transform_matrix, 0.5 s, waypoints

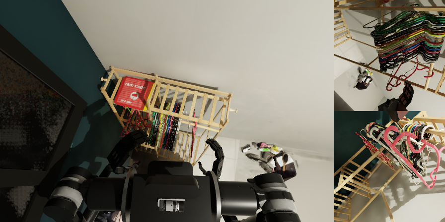R 212 -219 139, 32 67 67, 95 -19 -26, 112, tips -35 86 166, 52 205 222, 48 232 198, 47 251 166. L 197 203 290, -20 -96 18, -97 22 11, 118, tips -31 -93 163, 56 -218 211, 51 -244 186, 48 -261 153. Camera 74 8 1368, 37 2 -93, 3 -100 -1
right matrix: 0.052 0.946 0.320 0.212 -0.719 -0.187 0.670 -0.219 0.694 -0.265 0.670 0.139; gripper: 0.112; thumb: -0.035 0.086 0.166; index: 0.052 0.205 0.222; middle: 0.048 0.232 0.198; ring: 0.047 0.251 0.166
left matrix: 0.148 -0.969 -0.199 0.197 0.148 0.220 -0.964 0.203 0.978 0.113 0.176 0.290; gripper: 0.118; thumb: -0.031 -0.093 0.163; index: 0.056 -0.218 0.211; middle: 0.051 -0.244 0.186; ring: 0.048 -0.261 0.153

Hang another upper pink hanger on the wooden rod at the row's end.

right matrix: 0.051 0.946 0.321 0.208 -0.718 -0.189 0.670 -0.225 0.694 -0.265 0.670 0.143; index: 0.052 0.204 0.222
left matrix: 0.152 -0.988 0.009 0.282 -0.166 -0.034 -0.986 0.265 0.974 0.148 -0.169 0.187; gripper: 0.117; thumb: -0.031 -0.093 0.164; index: 0.055 -0.217 0.211; middle: 0.050 -0.244 0.186
